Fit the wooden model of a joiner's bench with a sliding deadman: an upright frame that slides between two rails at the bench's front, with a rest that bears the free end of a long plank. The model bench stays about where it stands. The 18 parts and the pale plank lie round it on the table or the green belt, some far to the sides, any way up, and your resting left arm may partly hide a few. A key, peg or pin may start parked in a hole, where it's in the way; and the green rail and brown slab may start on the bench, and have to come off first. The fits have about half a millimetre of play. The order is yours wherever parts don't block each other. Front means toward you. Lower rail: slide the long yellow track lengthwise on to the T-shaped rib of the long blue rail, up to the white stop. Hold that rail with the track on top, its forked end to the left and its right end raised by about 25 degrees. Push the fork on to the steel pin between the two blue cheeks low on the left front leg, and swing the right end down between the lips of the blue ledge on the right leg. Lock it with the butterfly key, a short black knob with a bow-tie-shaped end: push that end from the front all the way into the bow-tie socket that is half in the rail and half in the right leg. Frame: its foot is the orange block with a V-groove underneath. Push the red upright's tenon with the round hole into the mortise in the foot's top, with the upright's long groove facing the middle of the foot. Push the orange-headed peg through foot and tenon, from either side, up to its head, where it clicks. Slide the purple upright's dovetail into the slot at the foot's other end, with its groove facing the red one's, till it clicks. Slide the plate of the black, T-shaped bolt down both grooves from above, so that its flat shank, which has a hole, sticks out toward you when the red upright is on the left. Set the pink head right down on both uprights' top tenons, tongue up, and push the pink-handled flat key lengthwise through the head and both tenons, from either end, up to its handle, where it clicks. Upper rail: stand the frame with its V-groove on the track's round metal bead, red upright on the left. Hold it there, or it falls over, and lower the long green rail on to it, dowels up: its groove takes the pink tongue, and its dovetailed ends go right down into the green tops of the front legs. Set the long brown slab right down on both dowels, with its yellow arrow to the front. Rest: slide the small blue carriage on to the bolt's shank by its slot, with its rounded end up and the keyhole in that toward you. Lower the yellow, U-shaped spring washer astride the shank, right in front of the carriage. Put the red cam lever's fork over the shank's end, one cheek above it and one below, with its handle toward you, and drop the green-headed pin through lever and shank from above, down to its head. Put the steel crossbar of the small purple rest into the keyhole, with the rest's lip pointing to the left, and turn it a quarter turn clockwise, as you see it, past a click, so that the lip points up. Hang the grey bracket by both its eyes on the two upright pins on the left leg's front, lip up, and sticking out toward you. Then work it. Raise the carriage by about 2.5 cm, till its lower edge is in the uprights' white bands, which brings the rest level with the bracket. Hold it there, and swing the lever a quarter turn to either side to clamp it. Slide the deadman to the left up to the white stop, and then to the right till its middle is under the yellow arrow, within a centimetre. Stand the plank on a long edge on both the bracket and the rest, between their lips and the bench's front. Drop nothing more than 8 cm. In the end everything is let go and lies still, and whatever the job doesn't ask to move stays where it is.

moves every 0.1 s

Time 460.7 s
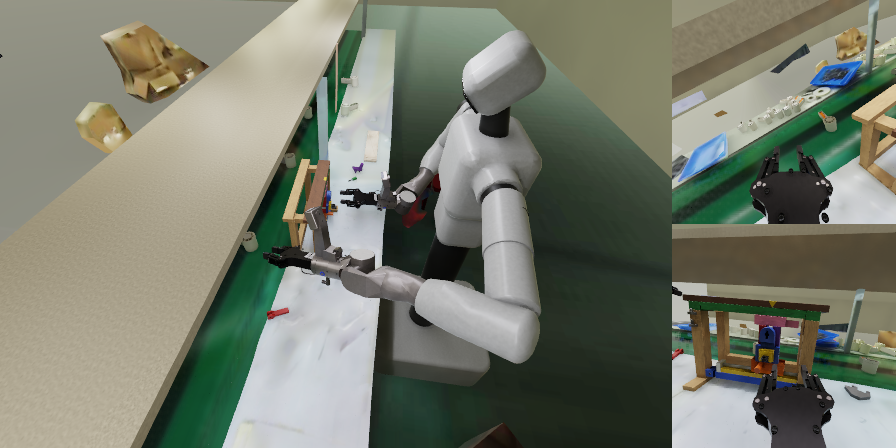C546 R509702483401486496497492600043e621676538 L458668380409522536542533584031e576624308

L506540478514481484500
L513548482513482482500
L517554483513483481500
L519557486512483481500
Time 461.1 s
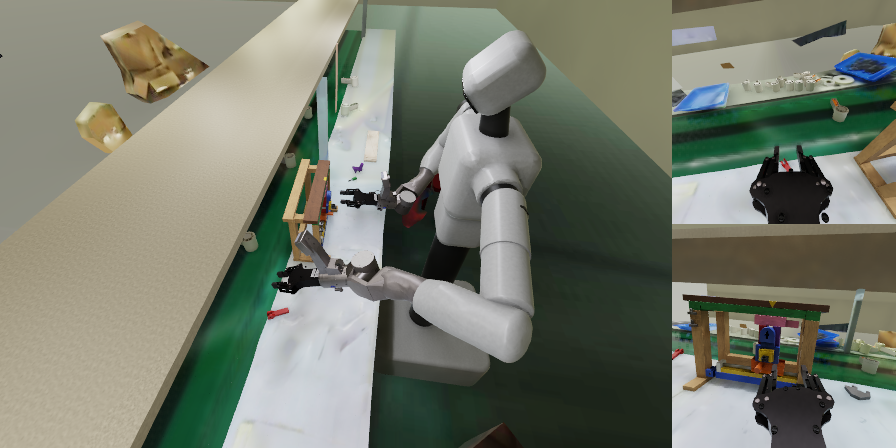C546 R509702483401486496497492600043e621676538 L463687371410540517521506598031e573626309

L519558487511483481500
L517555491509482480500
L515552492508481480500e481516511
L509542506504481481500e471520519
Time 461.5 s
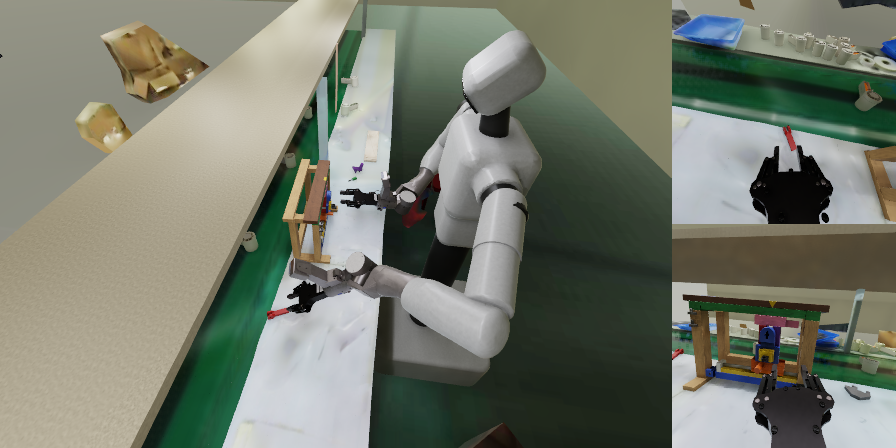C546 R509702483401486496497492600043e621676538 L470709365423564499491491599031e565630313

L506538512501480481500
L499523523499484485500
L495513522497486488500
L494505519497491492500
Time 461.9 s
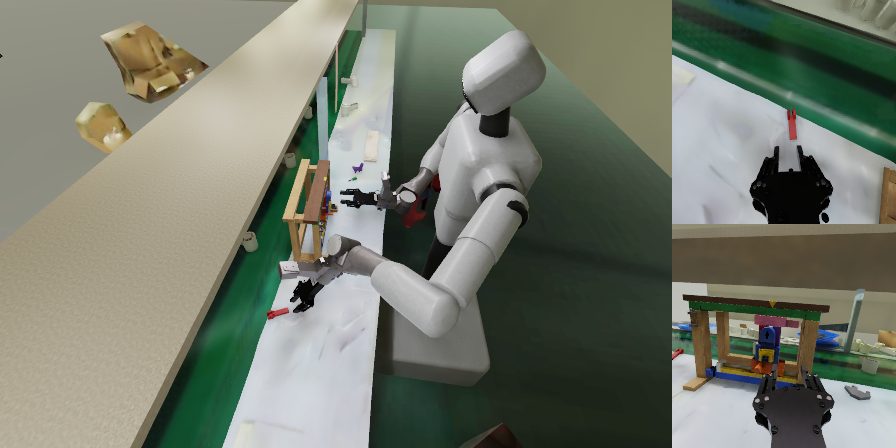C546 R509702483401486496497492600043e621676538 L471719372441579481467498594031e551636325

L494502514498495496500
L497501506
L498500503
hold
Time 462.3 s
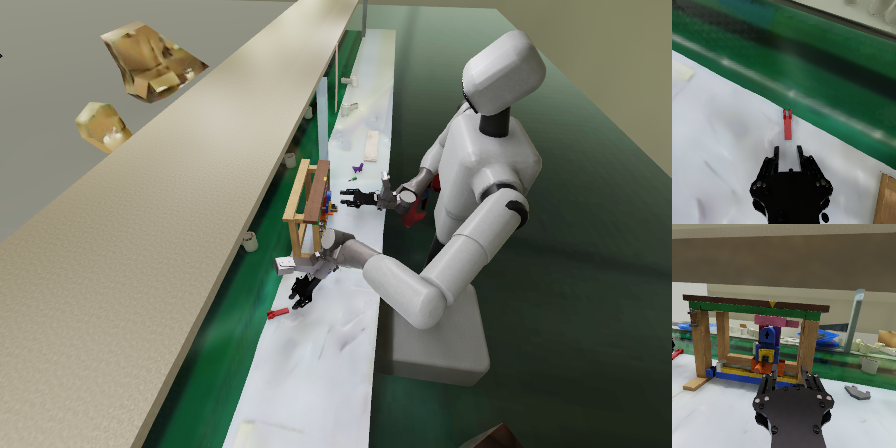C546 R509702483401486496497492600043e621676538 L470720374444580478463500593031e548638329

hold
L500499502
L500499502
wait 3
L495506500
L491512498
L491515496
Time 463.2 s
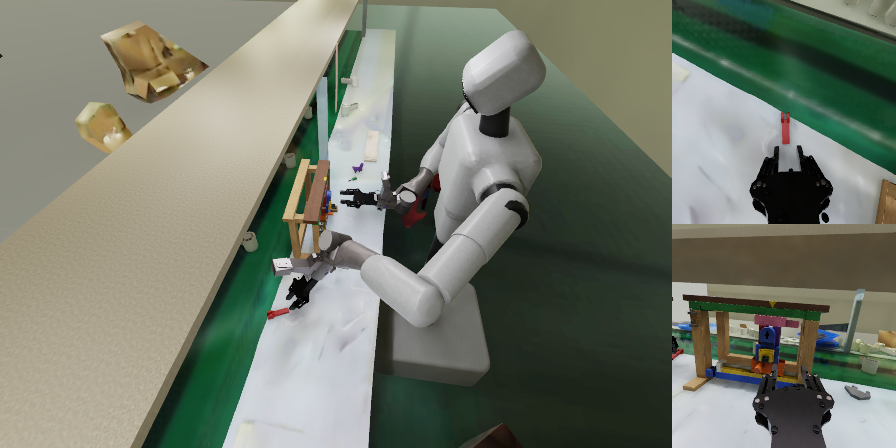C546 R509702483401486496497492600043e621676538 L467722374444580478463499593031e547639330

L496511497
L498509497
L497509497
L497509497
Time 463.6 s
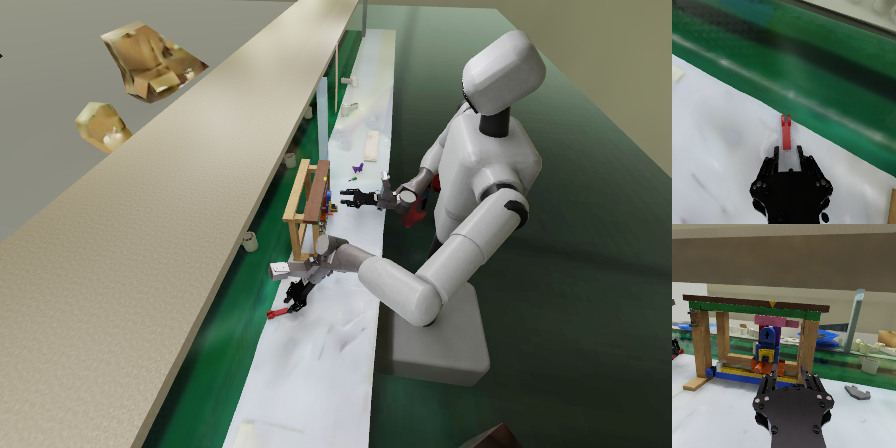C546 R509702483401486496497492600043e621676538 L465725373444580478463500593031e546640332

L497509498e497498503
L497508498e497497503
L496506497
L496506497
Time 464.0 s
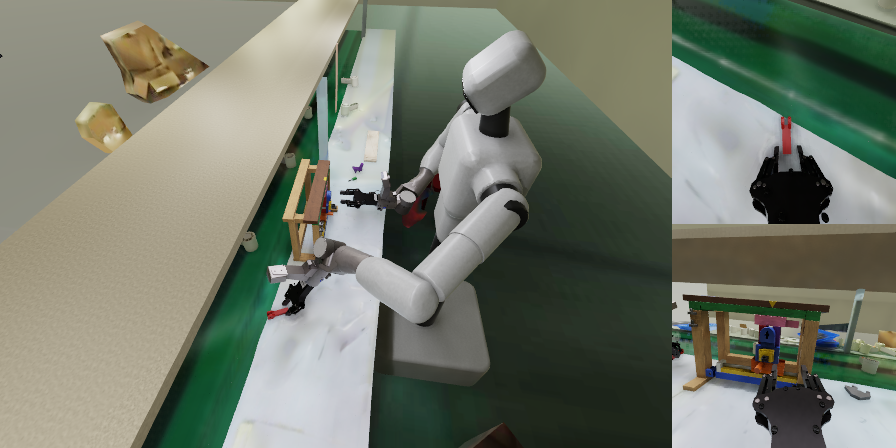C546 R509702483401486496497492600043e621676538 L464727373444580478463500593031e545639333

L498505498
L501503499
L502502499500501499470
L501502499500501499470
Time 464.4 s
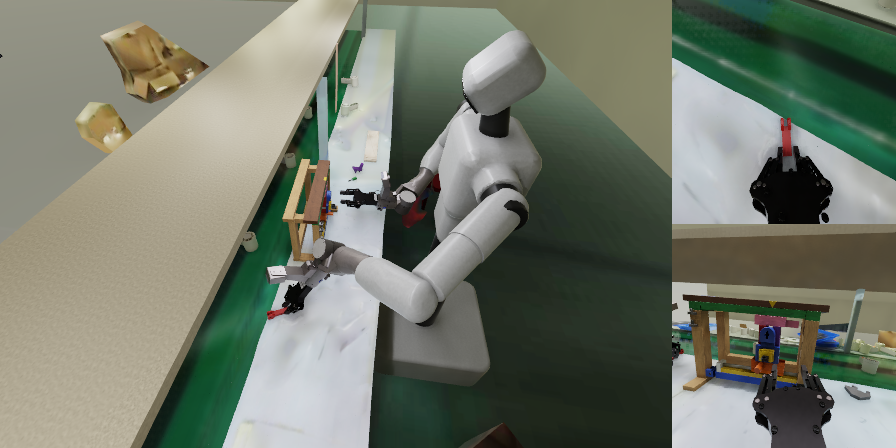C546 R509702483401486496497492600043e621675538 L463728372444580478464500593017e545640333

L501502499500500499482
L501501499500500500486
L501501499500500500486
L501501499500500500486
L501502498
L501502498
L501502498
L501501499
L501501499
L501501499
L501501499
L501501499
L501501499
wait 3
R502497513503501500500 L500491500
R503494526507502501500 L500481500
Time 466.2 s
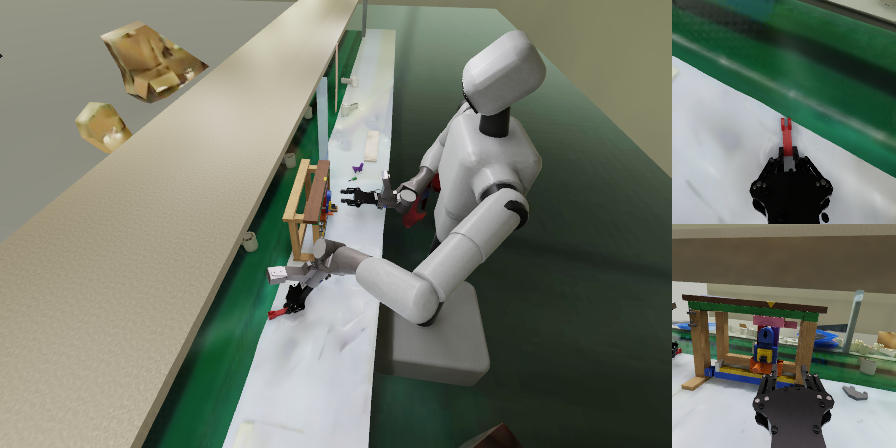C546 R509702486401486496497489599043e622674540 L464727372445580478464501593015e545639332

R504492536510503501500 L498472503
R504491537510504500500 L498470504502501501490
R503493528508503500500 L508480511507503502490
R502495519505501500500 L517489516512504502490
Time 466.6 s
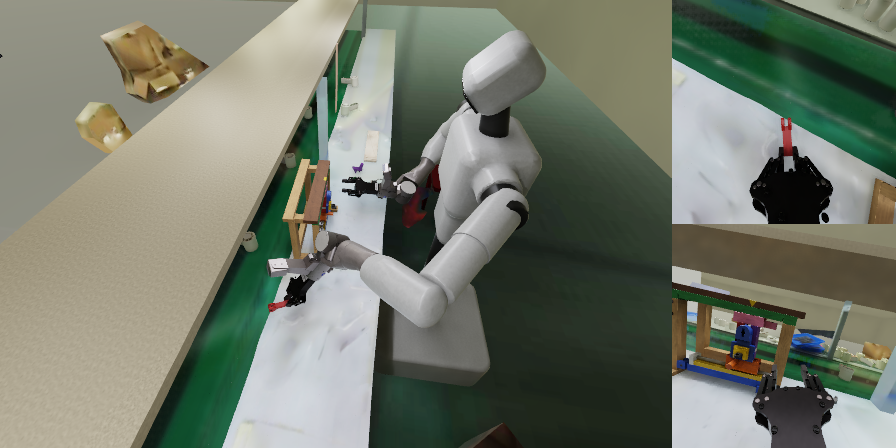C546 R511699498401486498501478597043e624667546 L467719374443581485466494594015e549635327

R501498510 L530495524516505501490
R500499504 L536495528519506502490
L545494533523508502490
L550494535525509501490
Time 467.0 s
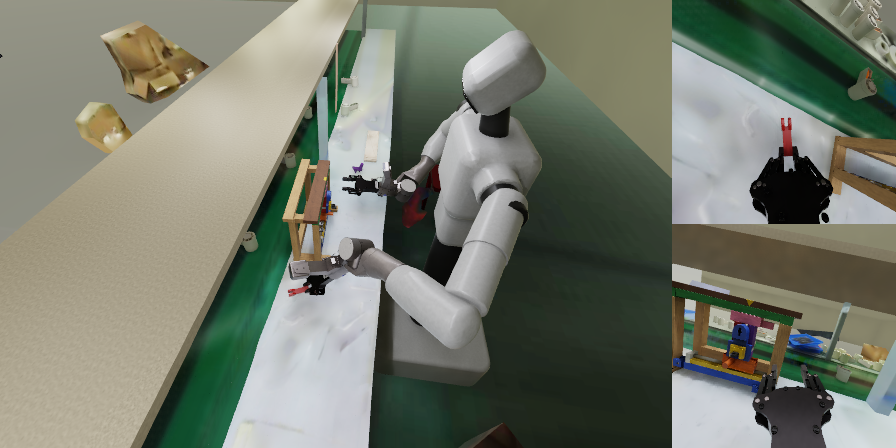C546 R511698499401486498501476597043e624666547 L482717387441580515476465591015e561634317

L550494538525509501490
L548493540525509502490
L545494544525509501490
L542495546525508500490
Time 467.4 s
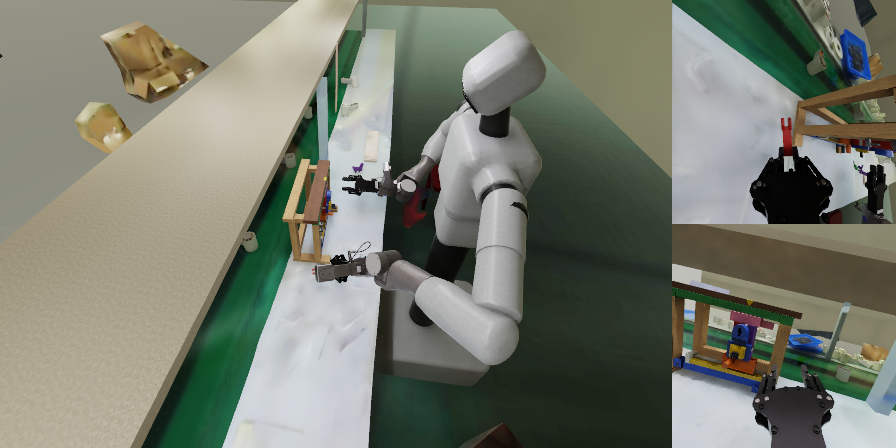C546 R511698499401486498502476597043e624666547 L500713406443565551489433573015e572633311

L535493550524507501490
L531494552523507501490
L527493558523507500490e492527510
L523493559522507500490e489534515
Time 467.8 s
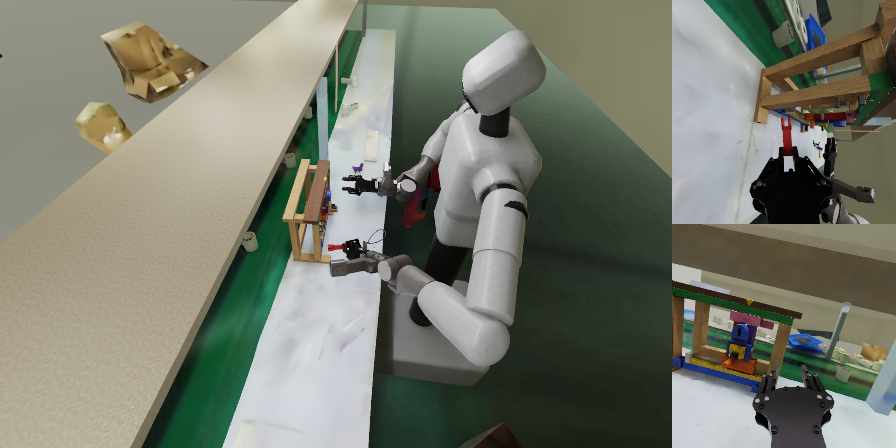C546 R511698499401486498502476597043e624666547 L512710428449542575496412547015e570640313

L518490561522506501490
L515490561521505501490
L512490560520505501490
L511490559520505501490
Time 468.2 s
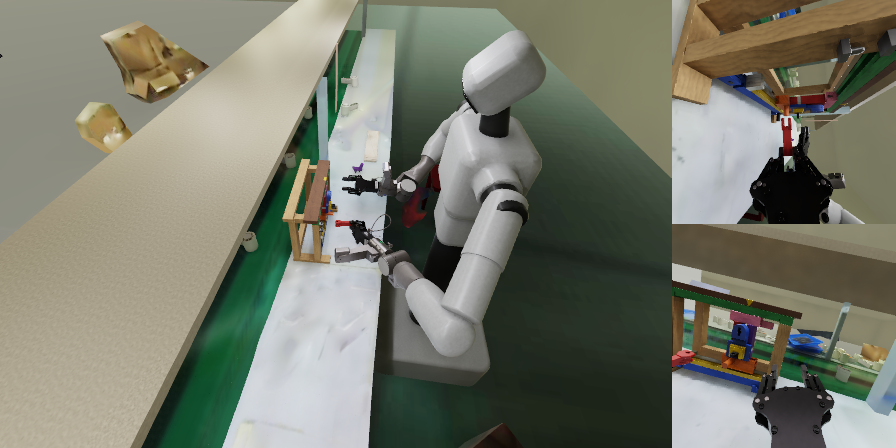C546 R511698499401486498502476597043e624666547 L518706449454520587500403523015e564653322

L509492549517504501490e497540531
L508493542514504500490e503535528
L502495529510502500490
L499495521507501501490
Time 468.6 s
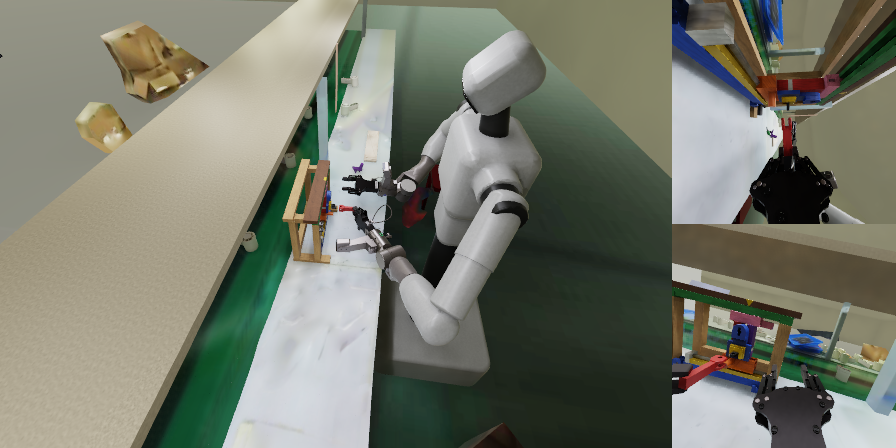C546 R511698499401486498502476597043e624666547 L522703467459501591502400501015e563667333

L494497510503500501490
L492498505
L493498501e504504501
L496496501e504504500
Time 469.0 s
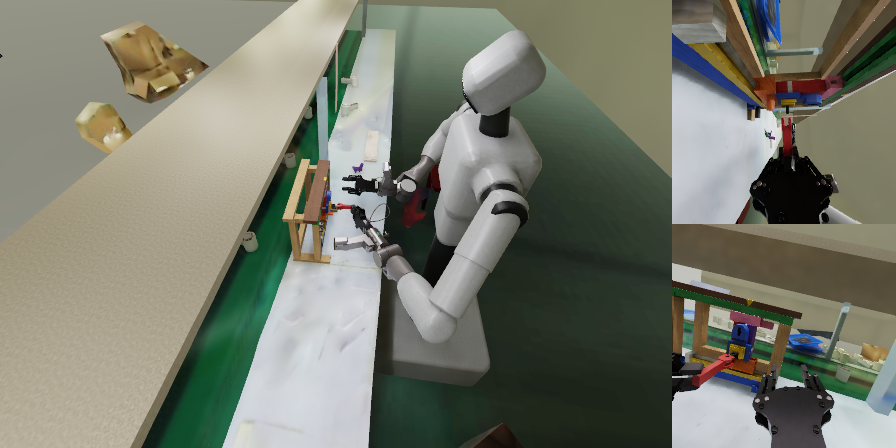C546 R511698499401486498502476597043e624666547 L520703469459499591502400500015e563669335

L498497501
L498498501
L499497501
L499497501
L499497501
L498497501
L498497501
L499498501
L499498501
L499498501
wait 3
L498499500
L497499500500499501490
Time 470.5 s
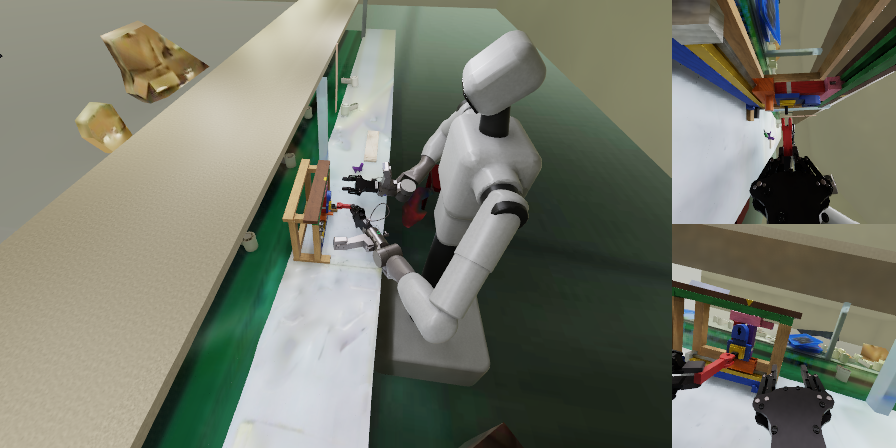C546 R511698499401486498502476597043e624666547 L520702469459499591502400500015e564669336

L496499500
L497500500
L497500500
L497500500e506505500
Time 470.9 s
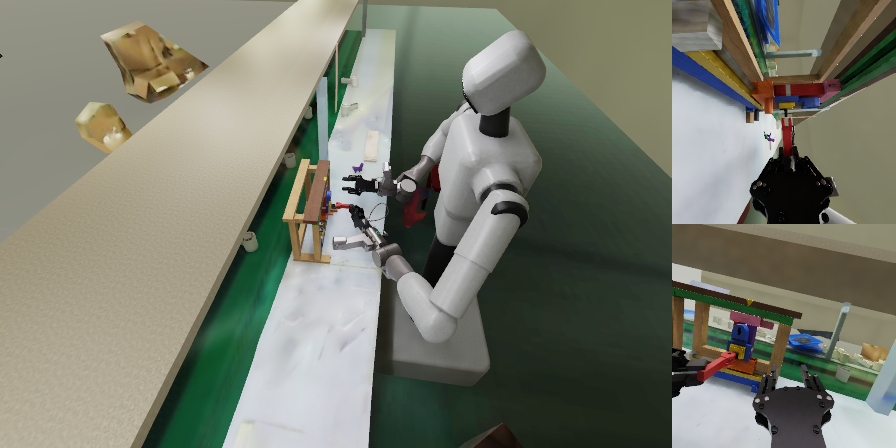C546 R511698499401486498502476597043e624666547 L518702469459498591503400500015e564669336

L497500500e506505500
L497501500
L496501500
L494501500
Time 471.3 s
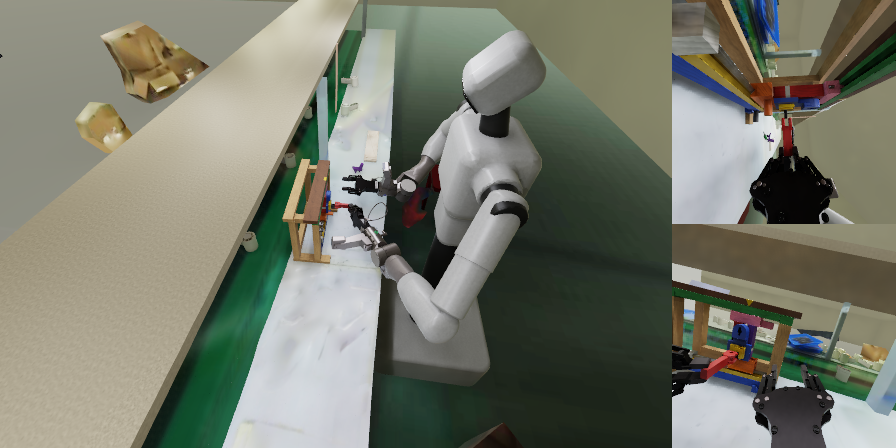C546 R511698499401486498502476597043e624666547 L517702469459498591503400500015e565670336

L493501500
L493500500
L494500500
L495500500e505504501
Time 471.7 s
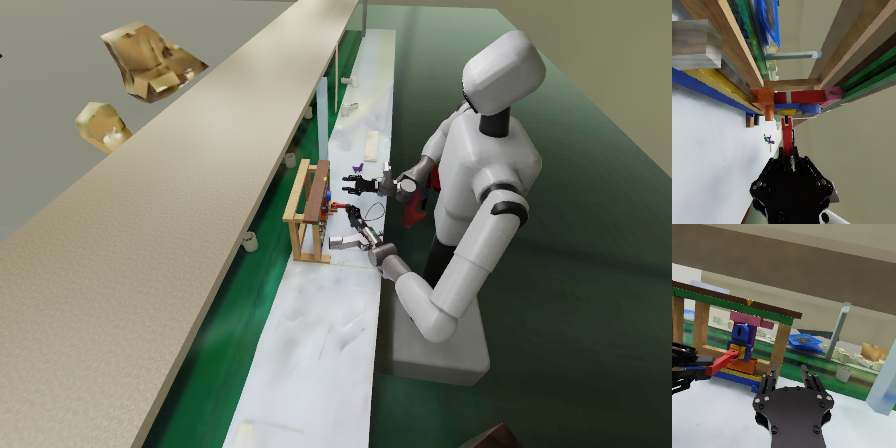C546 R511698499401486498502476597043e624666547 L515702469459498591503400500015e564670337

L497500500e506505501
hold
hold
hold
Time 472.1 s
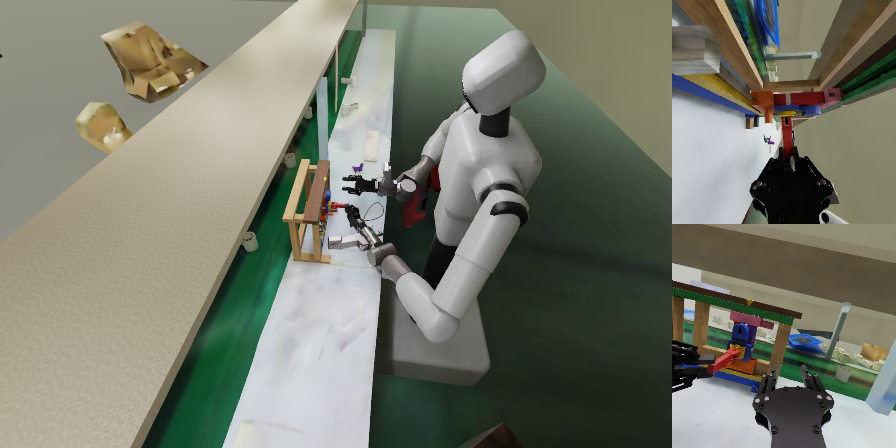C546 R511698499401486498502476597043e625666547 L514702469458498591503400500015e566671337

hold
Re512507492
Re523513484
R502502501e528516479
R502502502e527515477
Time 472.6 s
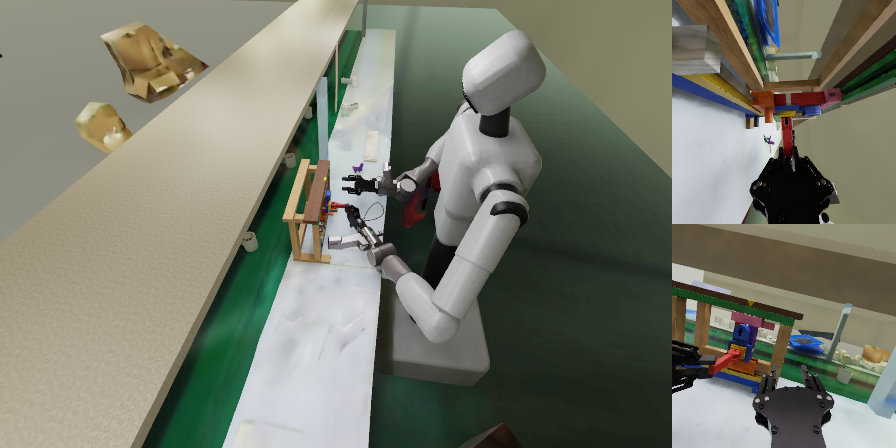C546 R510698499401486497500475597043e633670542 L514702469458498591503400500015e566671337

R502502502e526515475
R501501502e524514473
R501501502e522514472
R501501503e520513470
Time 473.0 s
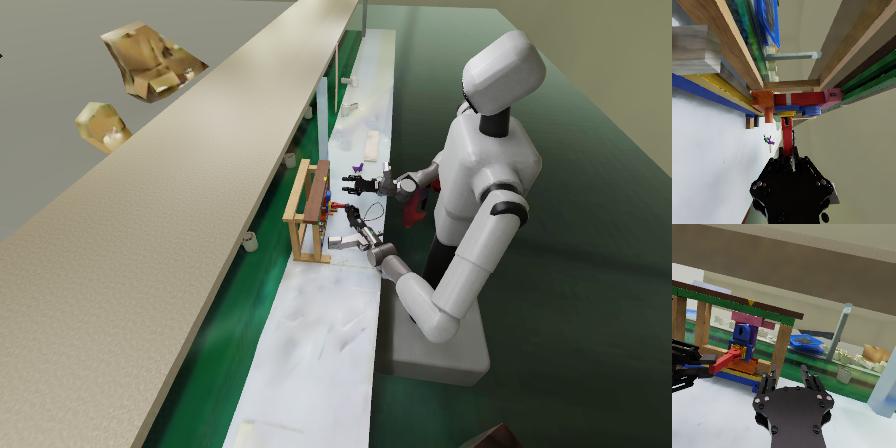C546 R511698499401486497500475597043e642675531 L514702469458498591503400500015e566671337

R501501503e519512469
R501501503e517512467
R501500502e515511466
R501500502e513510465
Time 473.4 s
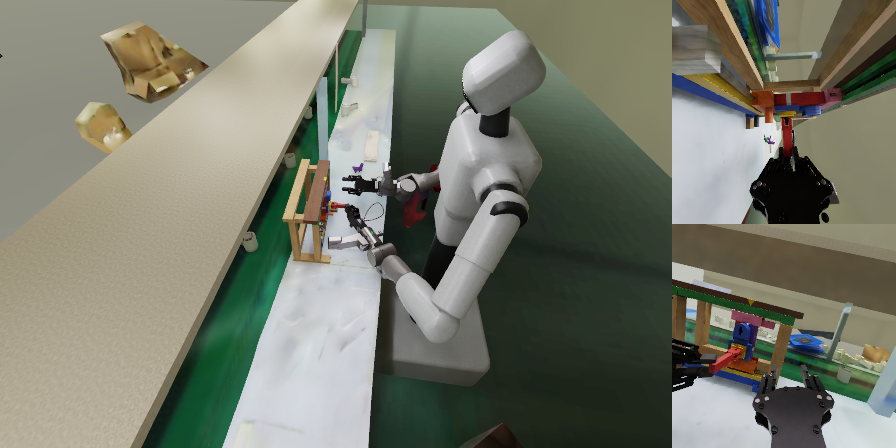C546 R511698499401486497500475597043e649679518 L514702469458498591503400500015e566671337

R501500502e510509465
R501500502e508508464
R500500503e506507463
R500500503
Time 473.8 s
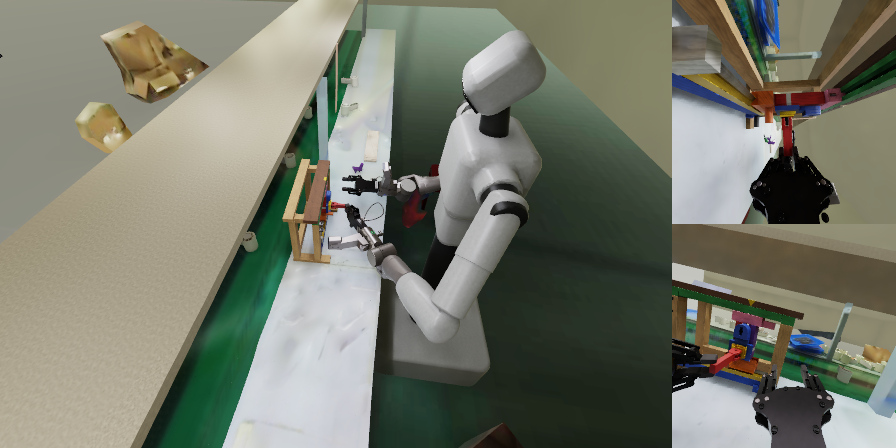C546 R511698499401486497501476597043e652682506 L514702469458498591503400500015e566671337

R500500503
hold
hold
hold
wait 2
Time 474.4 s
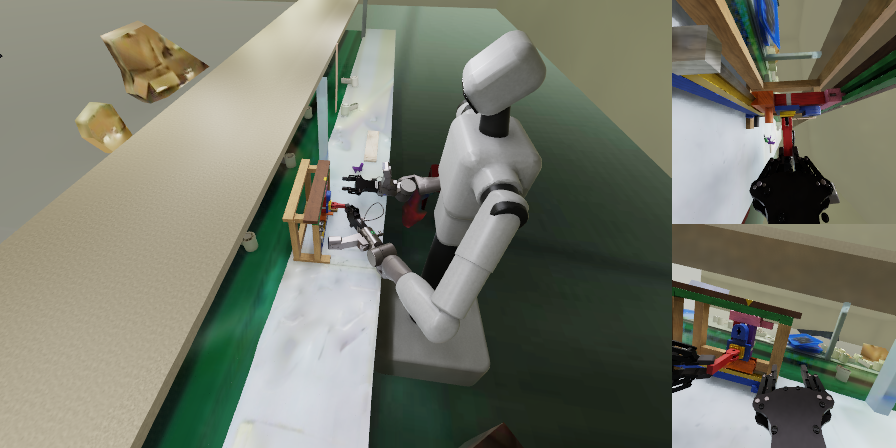C546 R511698500401486498502476597043e652683504 L514702469458498591503400500015e566671337

R504505510500499494484
R508509520500498487484
R514511534500497479490
R517513541500496474500
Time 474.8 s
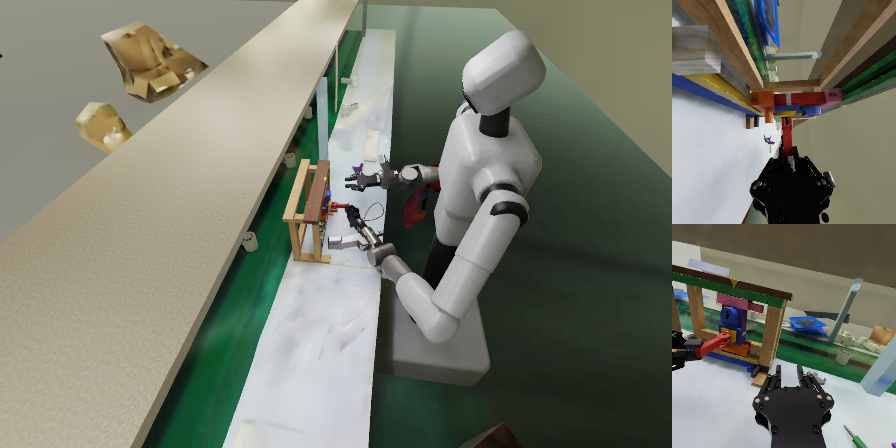C546 R514704510401510495493479598028e657676513 L514702469458498591503400500015e566671337

R519512544501495473500
R519512544501494473500
R518512545501494473500
R517513546501495473500
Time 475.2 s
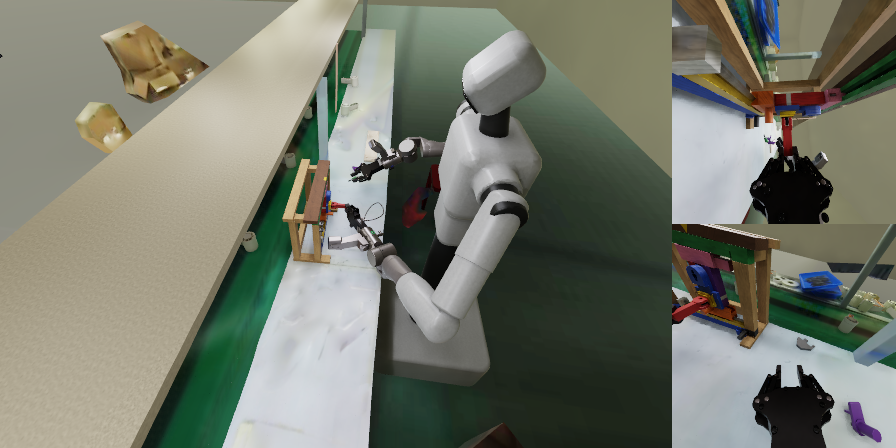C546 R523712527414550487478487597028e659665530 L514702469458498591503400500015e566671337

R516512546501495473500
R516513548502495472500
R511509542502496477500
R508507535501497482500
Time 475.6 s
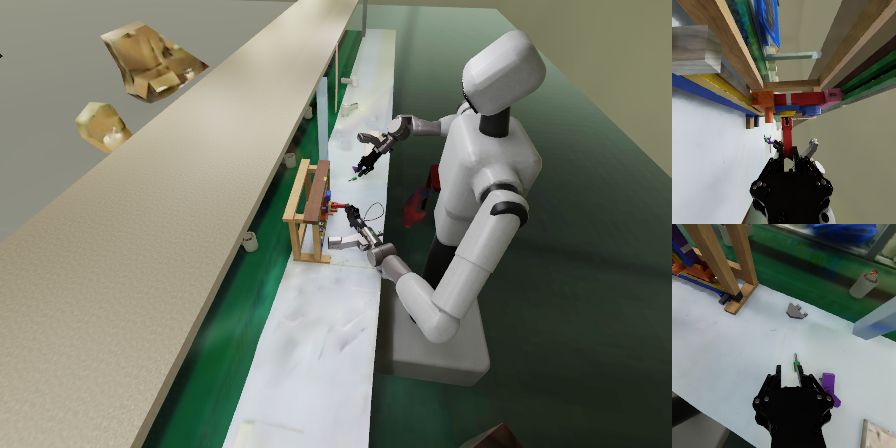C546 R530718544439577482468497595028e650655545 L514702469458498591503400500015e566671337

R506505523501498488500
R503503516501499492500
R501502506500499496500
R499500503
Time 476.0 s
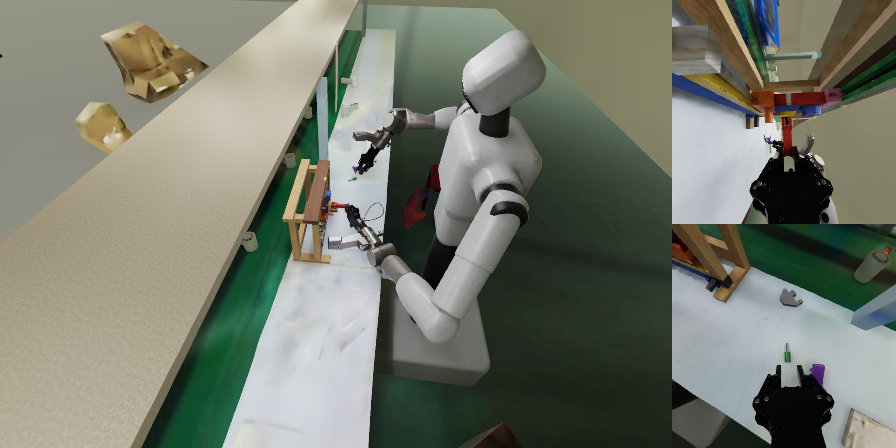C546 R531719549447583482467500594028e645651551 L514702469458498591503400500015e566671337

hold
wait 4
R495507498
R491513496
R491514497500499500500
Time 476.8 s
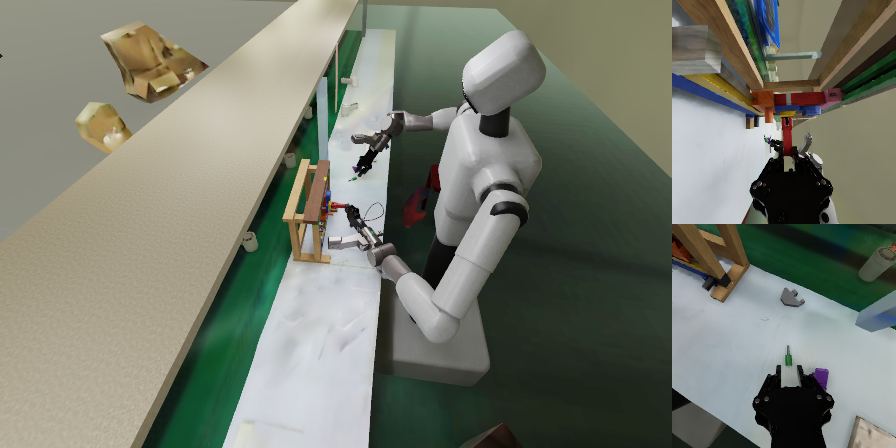C546 R529723548448583481466500594028e643651551 L514702469458498591503400500015e566671337

R494507499
R495505500
R494506499
R495507498
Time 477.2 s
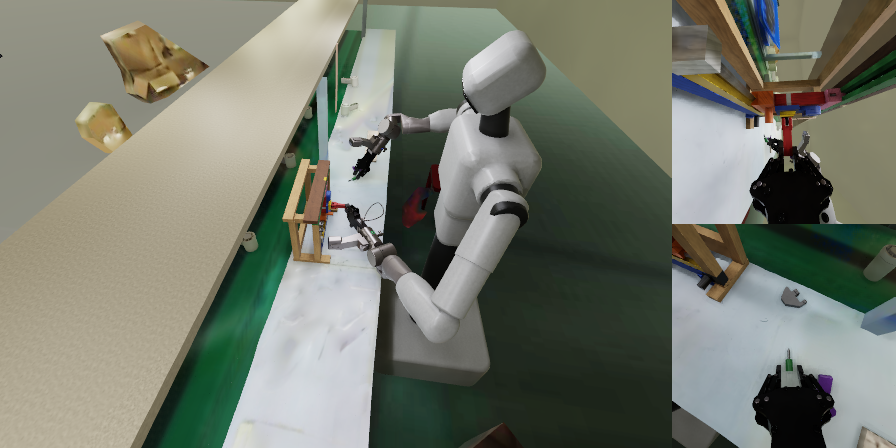C546 R527725547448583481466500594028e640652552 L514702469458498591503400500015e566671337

R495506499
R496506499
R496506499
R496506499
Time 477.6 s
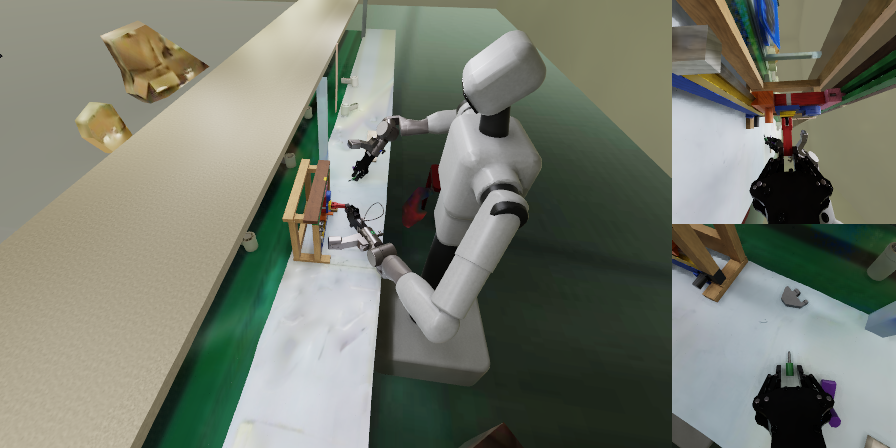C546 R526728547448583481466500594028e638653552 L514702469458498591503400500015e566671337

R497503500
hold
R499500500500500500472
R500501500500500500472
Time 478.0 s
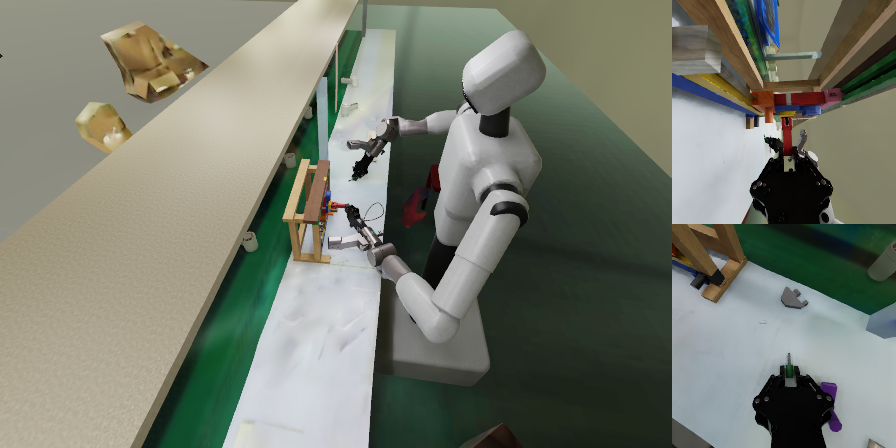C546 R525728547448583481466500594015e638654552 L514702469458498591503400500015e566671337

R500501500500500500484
R500501500500500500488
R500501500500500500488
R501501500501500500488
R501500500
hold
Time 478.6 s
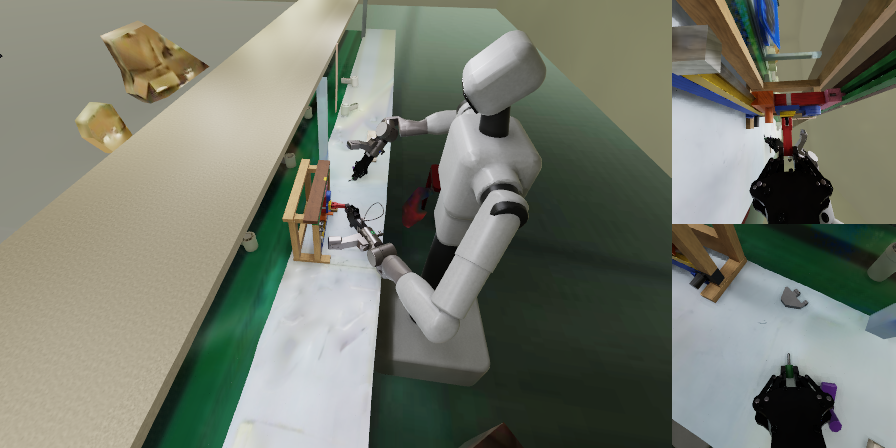C546 R525728547448583481466500594013e638655552 L514702469458498591503400500015e566671337

hold
hold
Re502513492
Re503525483
Re502531479
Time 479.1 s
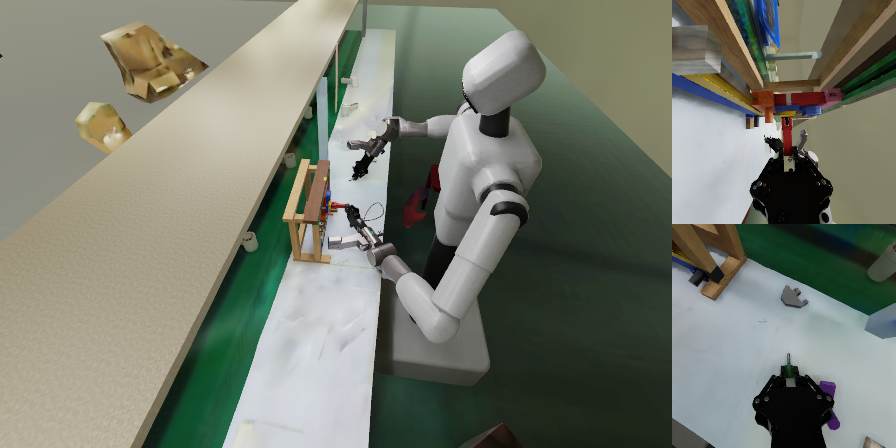C546 R525728547448584482465498594013e639660548 L514702469458498591503400500015e566671337

R498500498e499530477
R498500498e498522482
R498500499
hold
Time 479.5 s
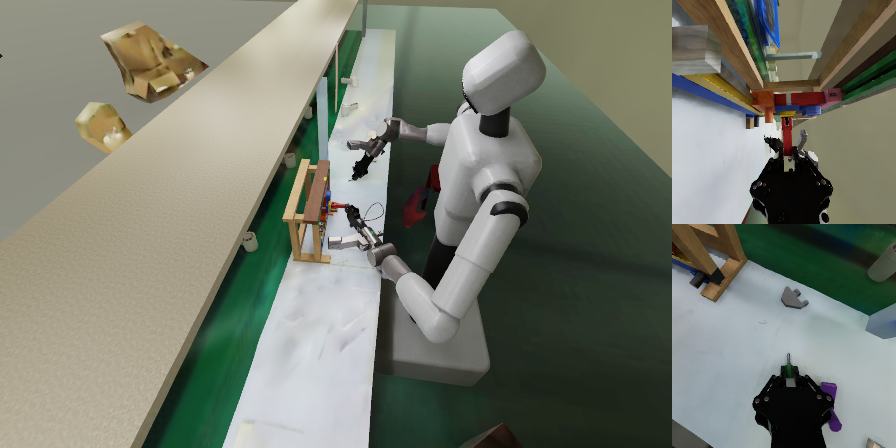C546 R525728547448583482465499594013e638667542 L514702469458498591503400500015e566671337

hold
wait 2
R500491500
R500480500
R499472498
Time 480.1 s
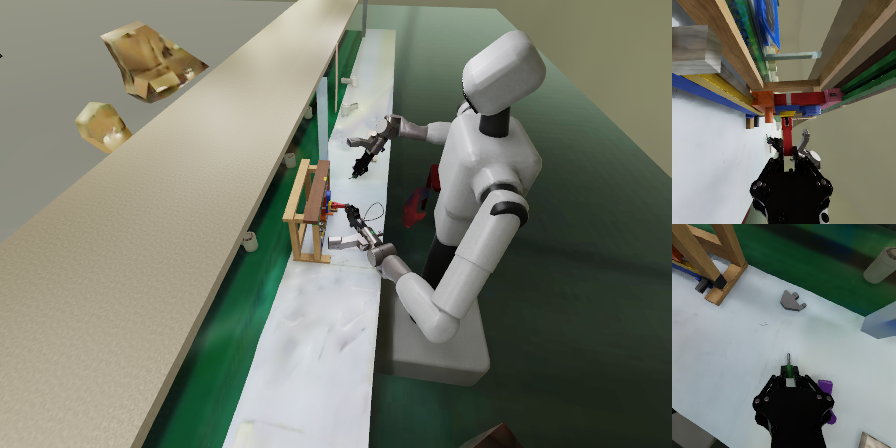C546 R525724547448583481466500594013e638666543 L514702469458498591503400500015e566671337

R499471497502498501490
R497476489505493501490
R496481483508489501490
R496485477513485502490
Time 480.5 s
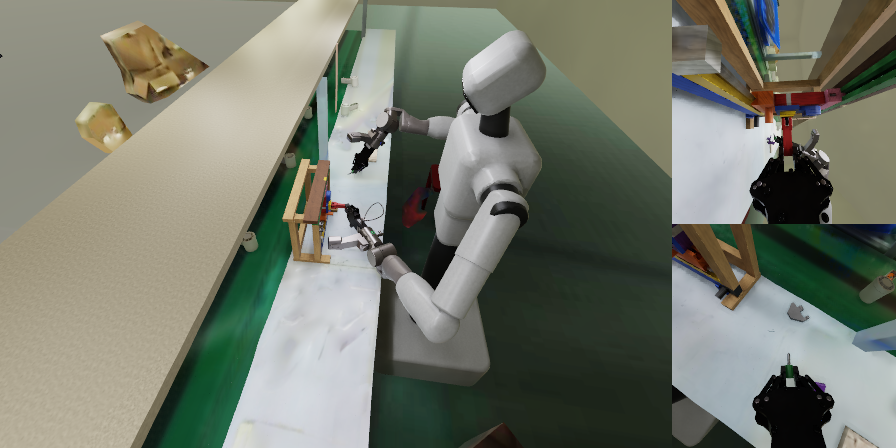C546 R524715543448584484457491590013e638662547 L514702469458498591503400500015e566671337

R495486473515482502490
R495488469517479502490
R494488469519477502490
R494489468519476502490
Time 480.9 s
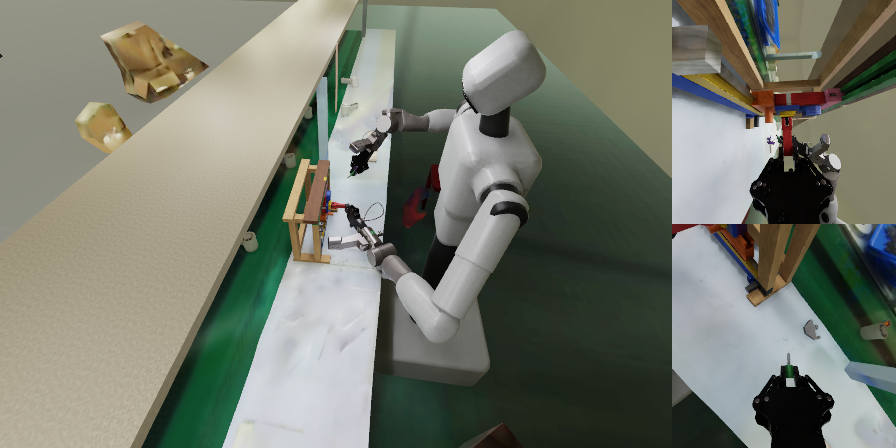C546 R522710531450586490434470569013e634654553 L514702469458498591503400500015e566671337

R494489469520476503490
R494488470520476503490
R493488469519477503490
R492487470519477503490
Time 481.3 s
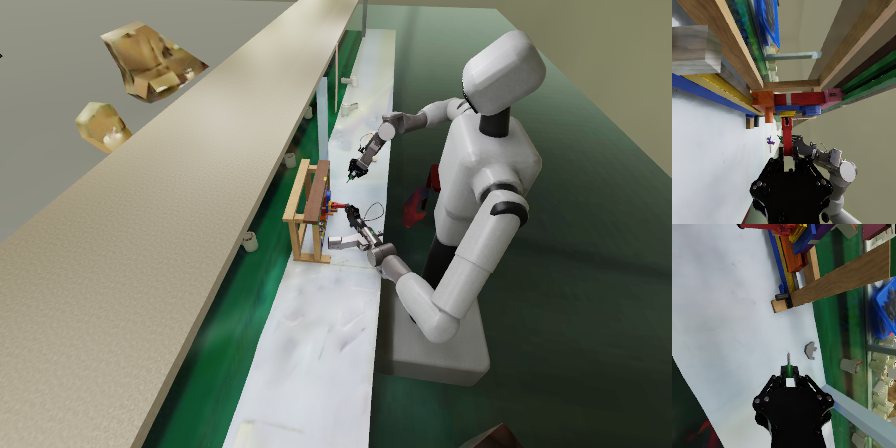C546 R520707520449586499418452532013e624647558 L514702469458498591503400500015e566671337

R492487468518477503490
R491486468518477503490
R491486467518476503490
R490486467518476503490
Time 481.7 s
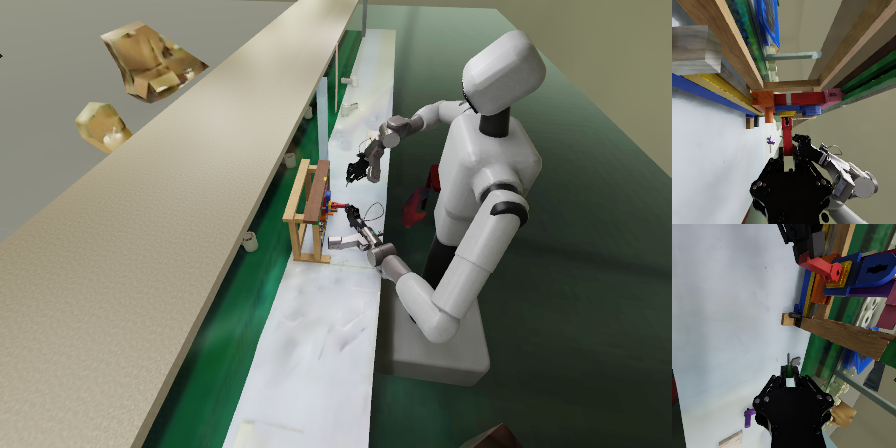C546 R517703509446584505416447489013e614649557 L514702469458498591503400500015e566671337

R491487467518477503490
R491487466517477503490
R492487466517477503490e467500494
R492486466518477503490e462491496
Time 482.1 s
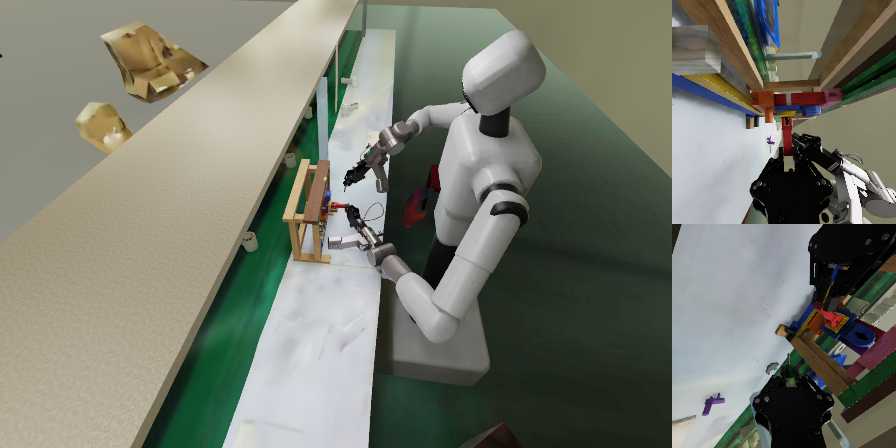C546 R514698496441580509428453450013e601651554 L514702469458498591503400500015e566671337

R491484467519477503490
R490483466519477503490
R489480469520477504490
R487478470520477504490
